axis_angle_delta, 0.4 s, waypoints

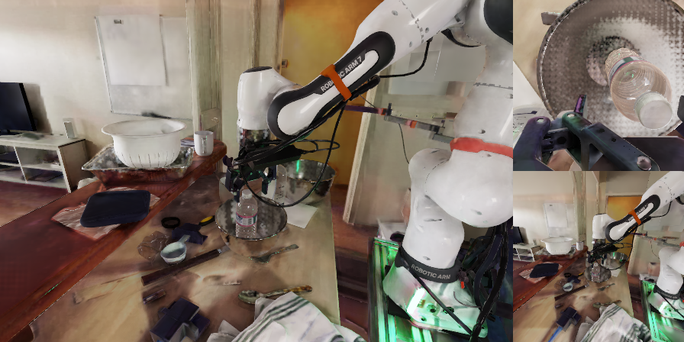R 460 50 181, 5 -8 -100, 58 82 -4, 88. Camera 208 626 522, 35 -86 -38, -92 -40 4

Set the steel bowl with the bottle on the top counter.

position: -3.0 -3.9 6.4; rotation: 0.83 -0.54 0.15 3.6; gripper: 7.9
